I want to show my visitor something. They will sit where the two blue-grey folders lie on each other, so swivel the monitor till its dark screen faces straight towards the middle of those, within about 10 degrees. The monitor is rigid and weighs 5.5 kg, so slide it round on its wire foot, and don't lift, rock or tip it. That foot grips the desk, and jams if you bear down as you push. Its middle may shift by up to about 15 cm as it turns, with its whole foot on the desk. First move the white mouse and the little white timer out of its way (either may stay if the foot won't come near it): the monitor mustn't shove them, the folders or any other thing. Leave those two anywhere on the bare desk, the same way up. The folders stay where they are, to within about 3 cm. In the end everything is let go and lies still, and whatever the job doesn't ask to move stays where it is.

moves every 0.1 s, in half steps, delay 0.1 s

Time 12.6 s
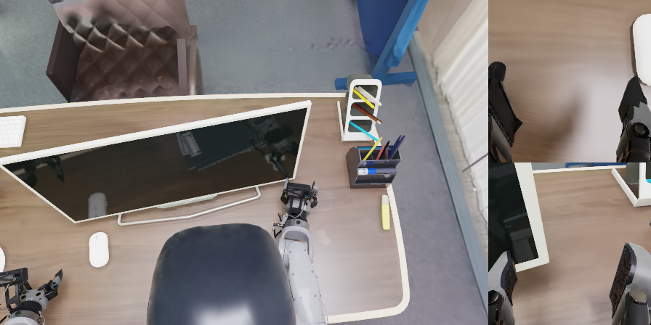C566 R537784366516513598599501484082e539758228 L344786291484559579598500520086e410737186

R497488538
R499490538
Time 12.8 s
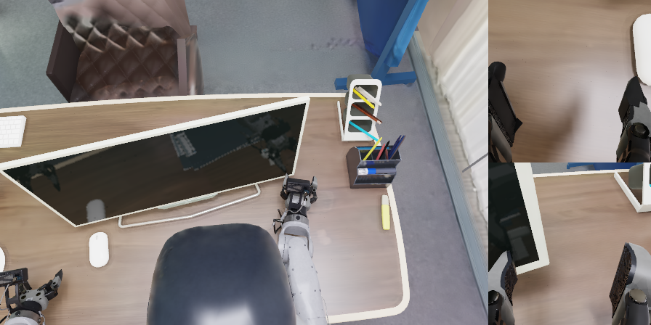C566 R537783370515513598599501484082e539758231 L344786291484559579598500520086e410737186

R497488536
R497488536500498500500
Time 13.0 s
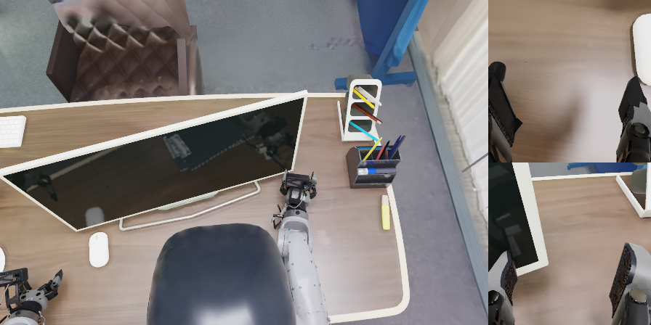C566 R536782373515513598599501484082e539758234 L344786291484559579598500520086e410737186

R495488536
R495488536
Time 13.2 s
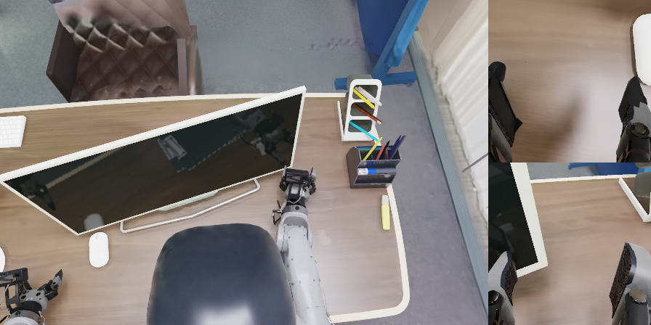C566 R536782376515514598599501485082e539758236 L344786291484559579598500520086e410737186

R493488536
R491488536
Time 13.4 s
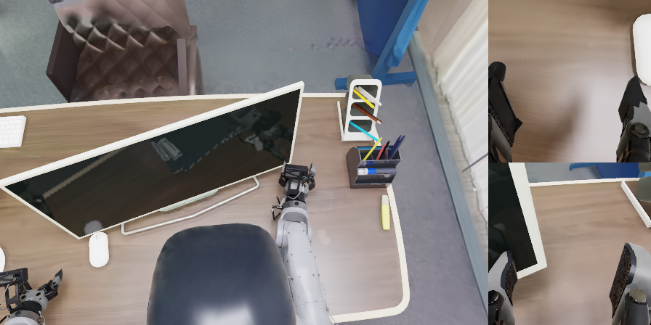C566 R535781380514513598599501485082e539758241 L344786291484559579598500520086e410737186

R491490536500498502500
R491490536
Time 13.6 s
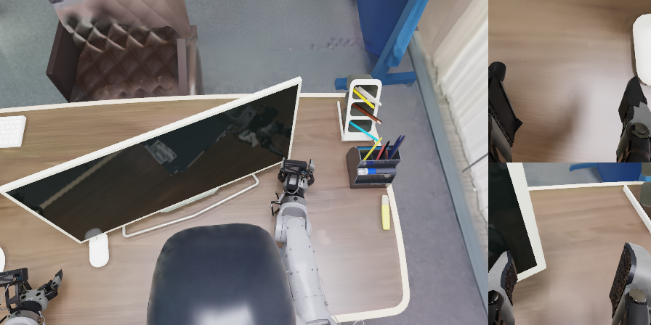C566 R534780383514514598599501486082e539758244 L344786291484559579598500520086e410737186

R491488534
R489490534
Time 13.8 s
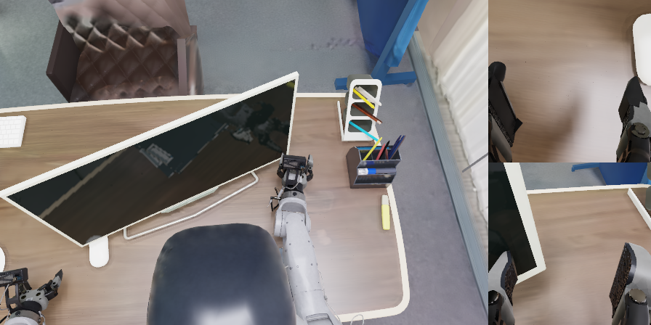C566 R534780387513514598599501486082e538757247 L344786291484559579598500520086e410737186

R487490534
R485488534502498500500
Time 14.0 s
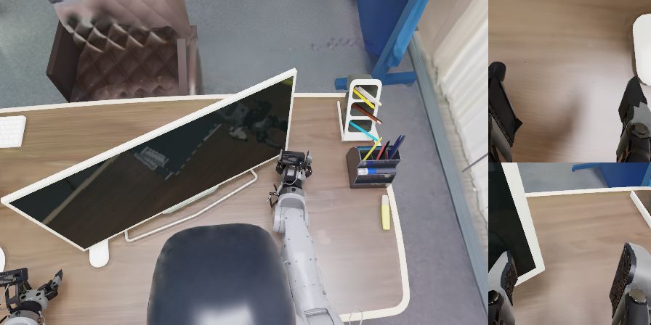C566 R533779389513514598599501486082e538757250 L344786291484559579598500520086e410737186

R487486532
R487488526
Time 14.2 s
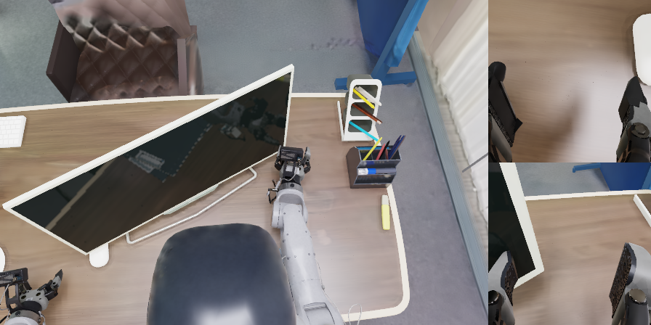C566 R532779392513514598599501487082e537756253 L344786291484559579598500520086e410737186

R487490522
R490494512
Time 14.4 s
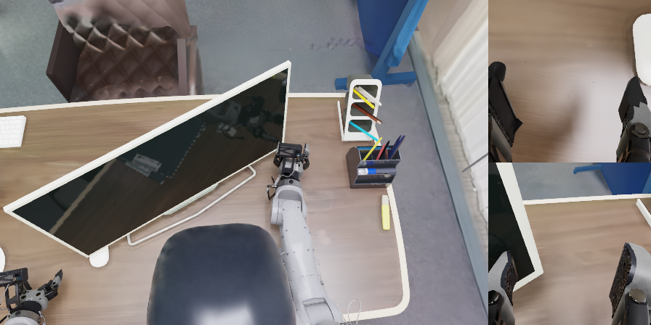C566 R531778395513513598599501487082e537755255 L344786291484559579598500520086e410737186

R492492510
R490492512
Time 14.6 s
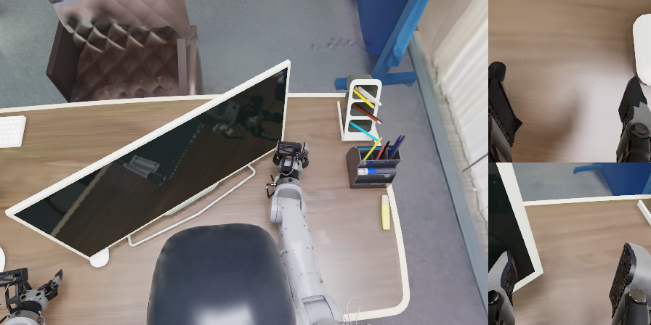C566 R531778396513513598599501487082e537755256 L344786291484559579598500520086e410737186

R488492514
R488492514500498500500
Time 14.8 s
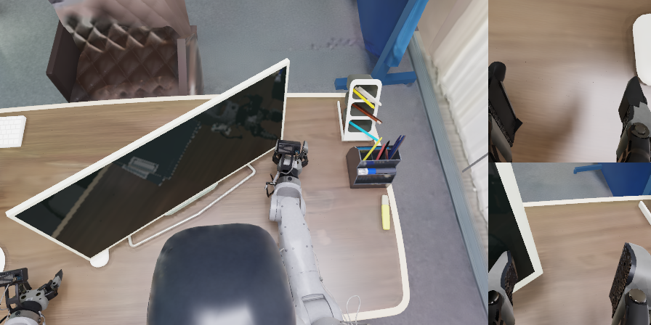C566 R530778397513513598599501487082e536755257 L344786291484559579598500520086e410737186

R488492514
R490492510
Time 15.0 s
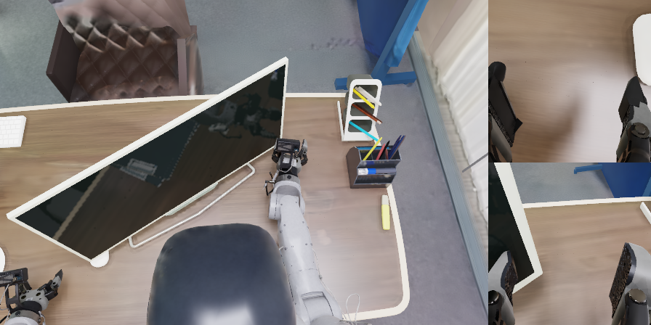C566 R530777398513514598599501487082e536754259 L344786291484559579598500520086e410737186

R492494506
R492494502
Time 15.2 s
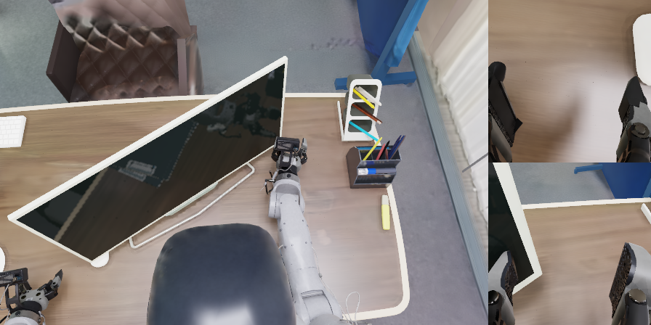C566 R530777399513514598599501487082e536754259 L344786291484559579598500520086e410737186

R494494502
R494496502
R494496502
R494496502
R494496500
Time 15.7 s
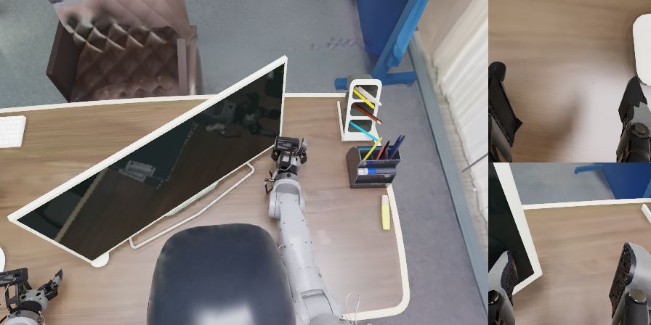C566 R529777399513514598599501487081e536754260 L344786291484559579598500520086e410737186

R496498500
hold
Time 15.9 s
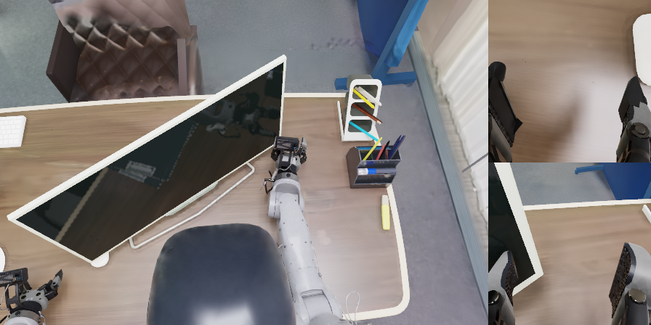C566 R529777399512513598599501487081e536754260 L344786291484559579598500520086e410737186

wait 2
R505494480
R511488462
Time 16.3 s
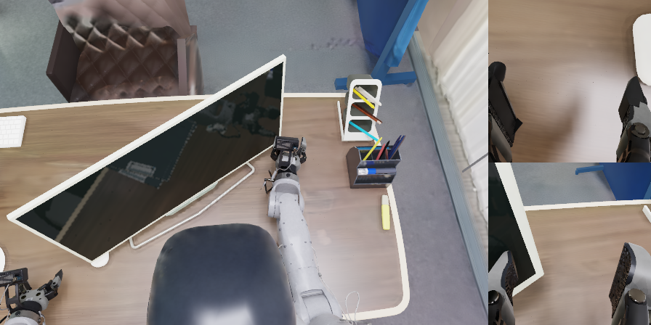C566 R528775398511513598599501488081e536755258 L344786291484559579598500520086e410737186

R524478439500500500512
R532468425500500500512
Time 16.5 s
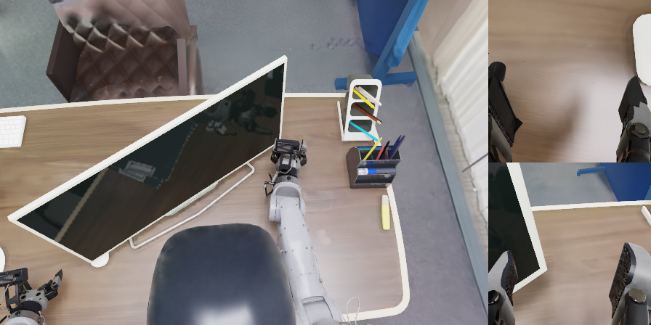C566 R530773392511513599599502489086e537756252 L344786291484559579598500520086e410737186

R530446433500502498534
R524434447498502498528
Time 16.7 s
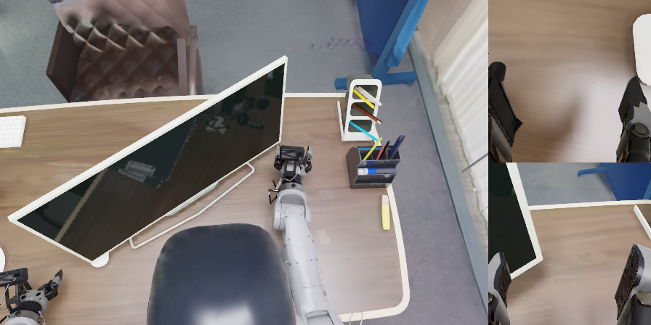C566 R532768385511513599599501489104e539758245 L344786291484559579598500520086e410737186

R519438467500502500516
R515454480
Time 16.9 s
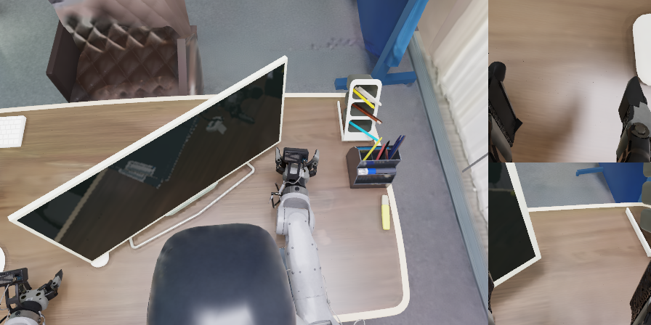C566 R533760382511513599599502489119e540758242 L344786291484559579598500520086e410737186

R510480490
R508496496
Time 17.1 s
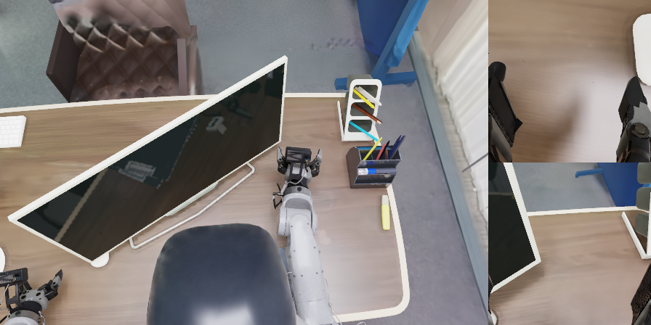C566 R534757381511513599599502489119e540758241 L344786291484559579598500520086e410737186

R508506498
R508506498
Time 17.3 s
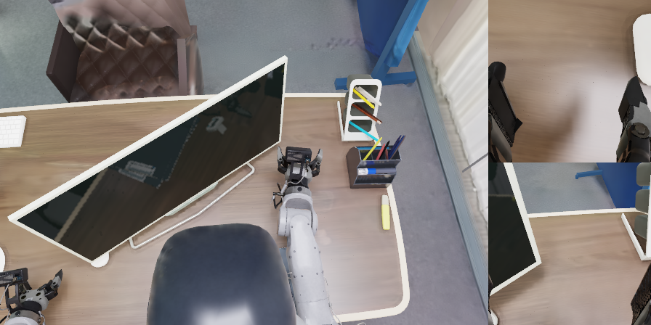C566 R534757381511513599599502489119e540758241 L344786291484559579598500520086e410737186

R506504498
R504502498
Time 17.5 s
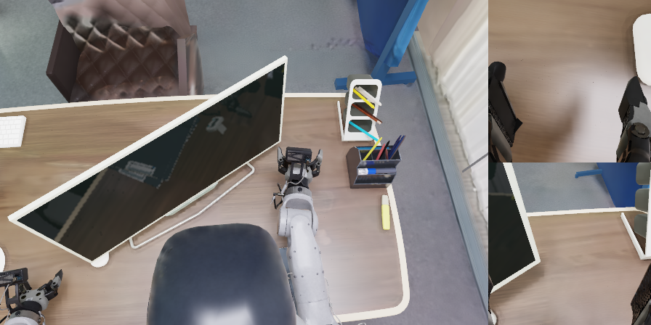C566 R534758381511513598599501489119e540758241 L344786291484559579598500520086e410737186

R504500500
hold
hold
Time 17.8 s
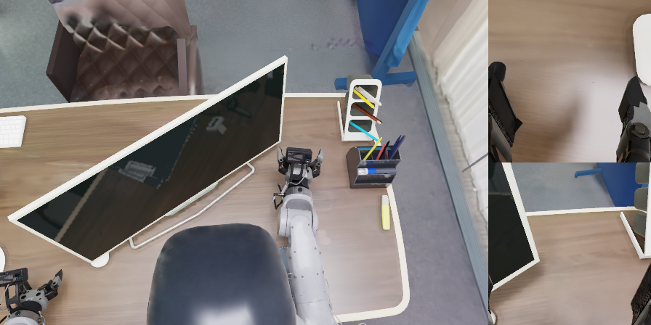C566 R534758381511513598599501488119e540758240 L344786291484559579598500520086e410737186

hold
hold
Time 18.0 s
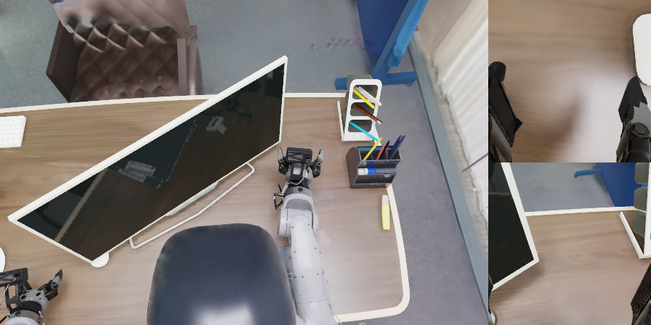C566 R534758381512513598599501488119e540758241 L344786291484559579598500520086e410737186

hold
hold
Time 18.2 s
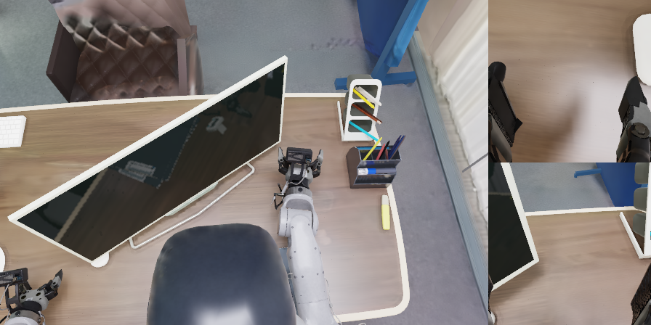C566 R534758381512513598599501488119e540758241 L344786291484559579598500520086e410737186

hold
hold
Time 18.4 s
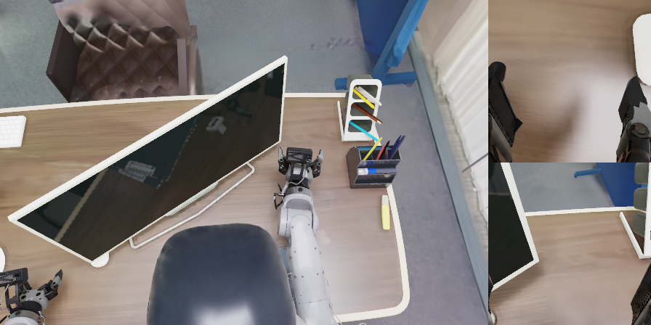C566 R534758381512513598599501488119e540758241 L344786291484559579598500520086e410737186

hold
hold
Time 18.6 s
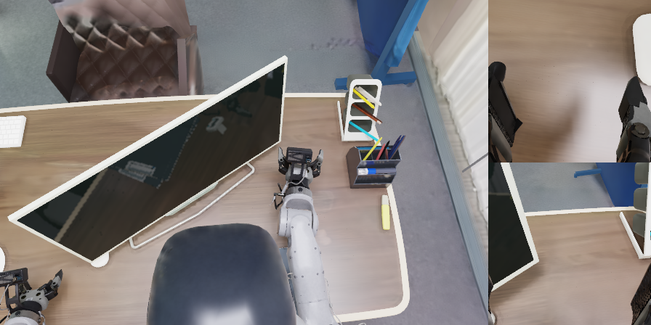C566 R534758381512513598599501488119e540758241 L344786291484559579598500520086e410737186

hold
hold
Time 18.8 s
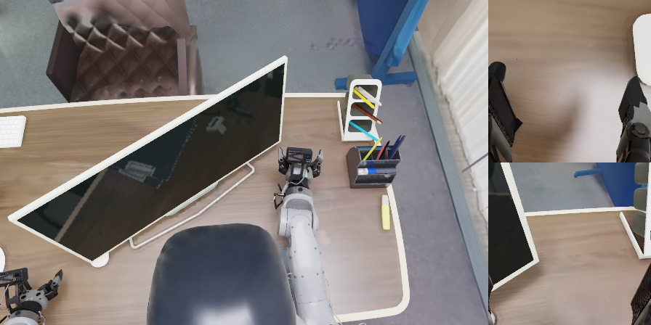C566 R534758381512513598599501488119e540758241 L344786291484559579598500520086e410737186

hold
hold
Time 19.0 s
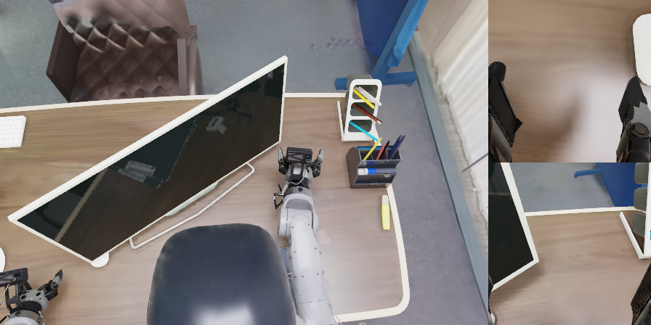C566 R534758381512513598599501488119e540758241 L344786291484559579598500520086e410737186

done
